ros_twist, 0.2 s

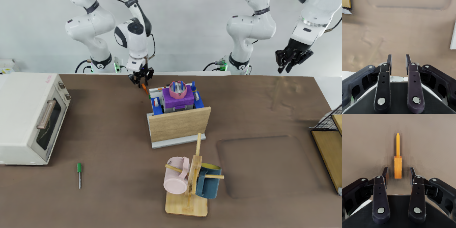R 213 -159 18, 0 0 -100, 44 -90 0, 39. L 410 430 316, 0 0 -100, 11 -99 0, 28. Camera 1031 -35 884, -58 3 -81, 1 100 2

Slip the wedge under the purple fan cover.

right_twist: {linear: {x: 0.002, y: 0.001, z: 0.001}, angular: {x: 0.00, y: 0.00, z: 0.00}}
right_gripper: {position: 0.040}
left_twist: {linear: {x: 0.000, y: 0.000, z: 0.000}, angular: {x: 0.00, y: 0.00, z: 0.00}}
left_gripper: {position: 0.028}
